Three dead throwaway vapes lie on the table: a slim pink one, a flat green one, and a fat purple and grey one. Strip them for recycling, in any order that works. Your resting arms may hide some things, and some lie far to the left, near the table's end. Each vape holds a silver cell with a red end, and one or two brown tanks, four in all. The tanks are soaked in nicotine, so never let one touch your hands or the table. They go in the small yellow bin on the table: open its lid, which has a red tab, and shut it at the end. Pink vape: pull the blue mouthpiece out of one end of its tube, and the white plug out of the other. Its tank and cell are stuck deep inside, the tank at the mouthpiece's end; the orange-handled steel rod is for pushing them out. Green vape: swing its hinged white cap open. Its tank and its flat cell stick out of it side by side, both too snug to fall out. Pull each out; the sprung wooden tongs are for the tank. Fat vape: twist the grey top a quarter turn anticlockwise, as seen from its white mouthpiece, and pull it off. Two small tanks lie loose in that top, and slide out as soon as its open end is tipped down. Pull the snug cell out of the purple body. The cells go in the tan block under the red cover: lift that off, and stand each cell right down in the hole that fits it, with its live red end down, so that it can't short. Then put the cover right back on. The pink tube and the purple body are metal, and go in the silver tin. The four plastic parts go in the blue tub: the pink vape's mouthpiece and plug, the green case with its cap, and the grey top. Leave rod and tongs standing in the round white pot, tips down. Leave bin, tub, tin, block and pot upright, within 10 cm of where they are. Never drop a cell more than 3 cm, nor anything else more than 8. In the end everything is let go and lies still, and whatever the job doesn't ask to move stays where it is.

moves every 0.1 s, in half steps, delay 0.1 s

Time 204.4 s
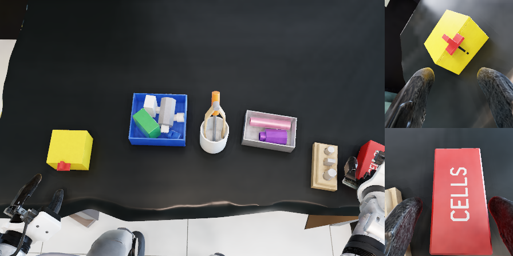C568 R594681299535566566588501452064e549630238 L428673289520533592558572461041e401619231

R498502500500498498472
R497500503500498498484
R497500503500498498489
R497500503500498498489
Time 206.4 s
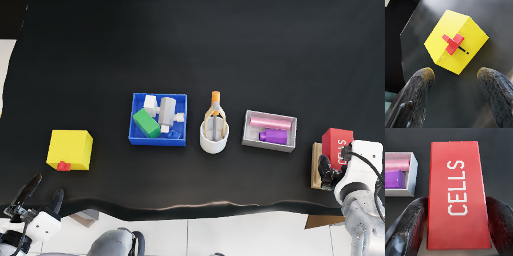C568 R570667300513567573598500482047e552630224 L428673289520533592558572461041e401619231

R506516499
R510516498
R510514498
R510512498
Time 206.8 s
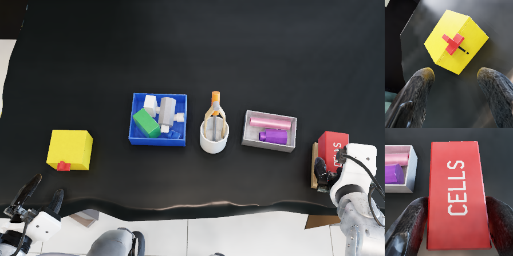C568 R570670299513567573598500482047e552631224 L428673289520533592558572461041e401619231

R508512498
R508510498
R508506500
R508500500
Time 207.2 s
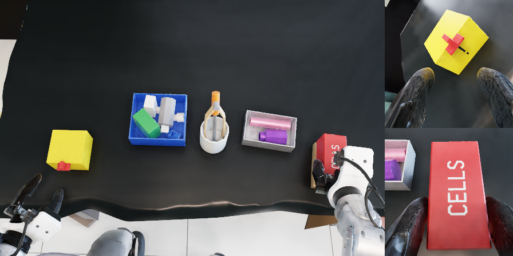C568 R570672299513567573598500482047e551632224 L428673289520533592558572461041e401619231

R508498500
R508494500
R508494500
R506494500
R506494500
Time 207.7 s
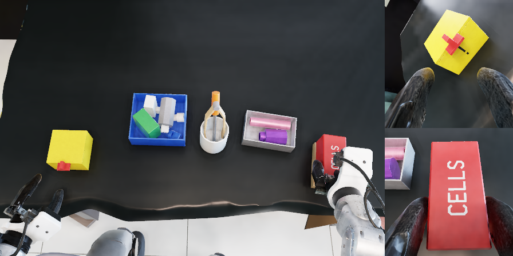C568 R570673299513567573598500482047e551632224 L428673289520533592558572461041e401619231

R506496500
hold
hold
hold
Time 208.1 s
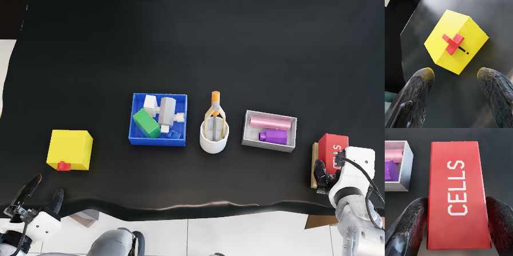C568 R571672299514566574598500481047e551632224 L428673289520533592558572461041e401619231

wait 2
R499502496
R499504494
R497502497
R497498503
R497498503
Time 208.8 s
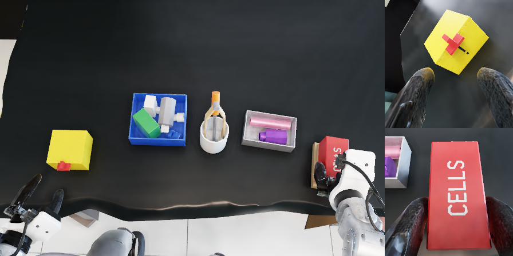C568 R571673298514567573598500481047e551632224 L428673289520533592558572461041e401619231

R497502503
R497504503
R498506500
R498506500
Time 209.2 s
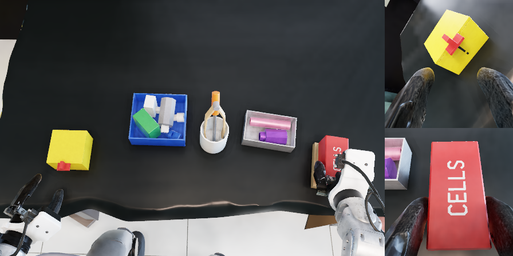C568 R571673298514566574598500481047e551632224 L428673289520533592558572461041e401619231

R498506500
R496508499
R496508501
R496510501
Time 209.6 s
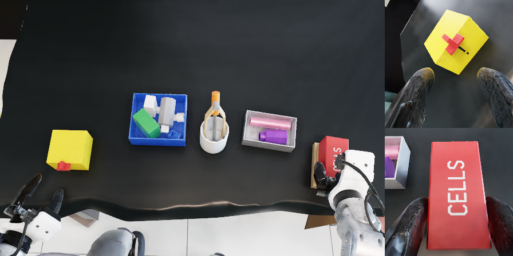C568 R571674299514566574598500481047e550633224 L428673289520533592558572461041e401619231

R498514500
R497516503
R498518500
R498514499
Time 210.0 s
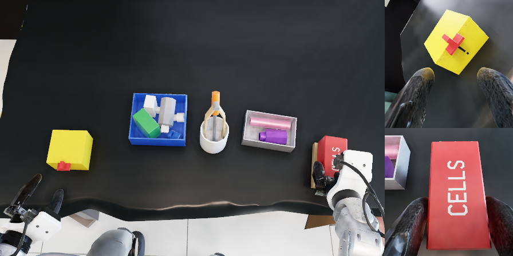C568 R571675299514565574598501481047e550633224 L428673289520533592558572461041e401619231

R498508499
R498506499
R498504499
R498504499
R498504499
R498504499
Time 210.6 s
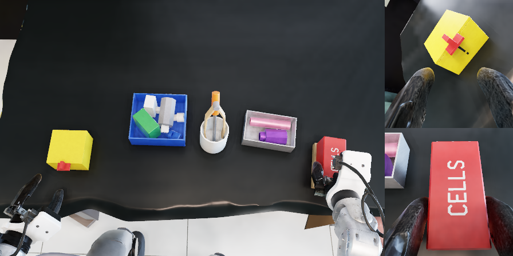C568 R571676299514566574598501481047e550633225 L428673289520533592558572461041e401619231

hold
hold
hold
R500500500500500500519
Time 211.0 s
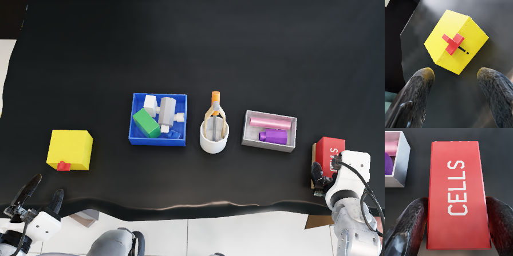C568 R571676299514566574598500481047e550633225 L428673289520533592558572461041e401619231

R500500500500500500519
R500500500502500500512
hold
hold
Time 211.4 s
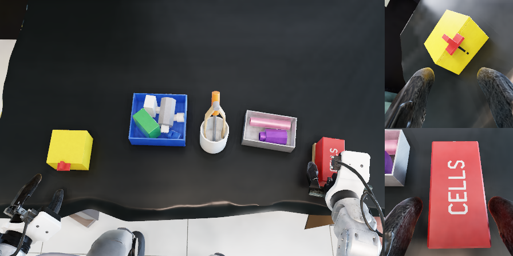C568 R571677299514566574598500481064e550633224 L428673289520533592558572461041e401619231

hold
hold
R496464484
R494430467
R488402460
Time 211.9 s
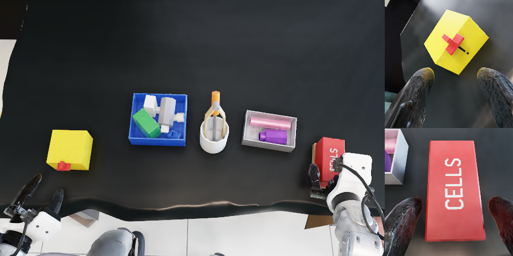C568 R571673295515567573598499481064e551631221 L428673289520533592558572461041e401619231

R485392465
R487424481
R491460496
R497486503
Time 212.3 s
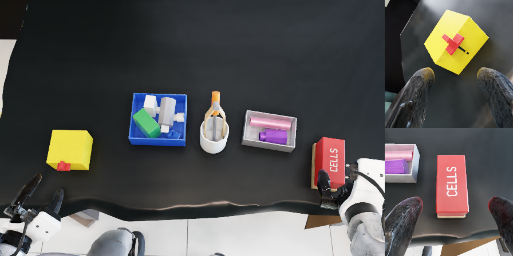C568 R569660291514566574598500482064e554626215 L428673289520533592558572461041e401619231

R502494500
R502494501
R502494501
hold
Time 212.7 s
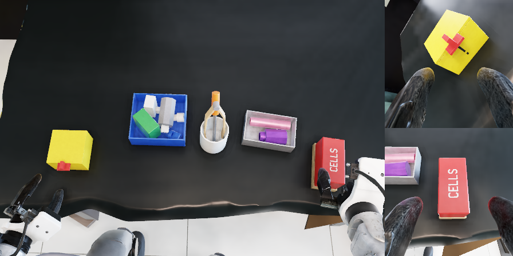C568 R569659291514566574598500481064e554626215 L428673289520533592558572461041e401619231

hold
hold
hold
hold
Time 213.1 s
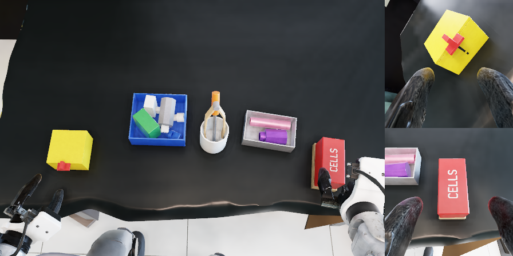C568 R569659291514566574598500481064e554626215 L428673289520533592558572461041e401619231

hold
hold
hold
hold
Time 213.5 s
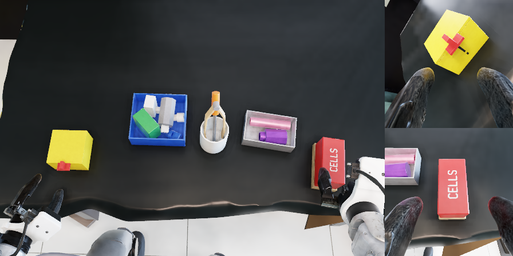C568 R569659291514565574598500481064e554626215 L428673289520533592558572461041e401619231

hold
hold
hold
hold
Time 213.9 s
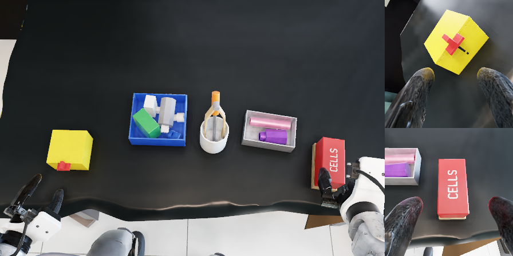C568 R569659291514565574598500481064e554626215 L428673289520533592558572461041e401619231

hold
hold
hold
hold
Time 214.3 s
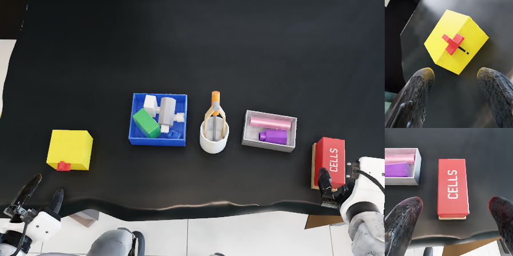C568 R569659291514565574598500481064e554626215 L428673289520533592558572461041e401619231

done
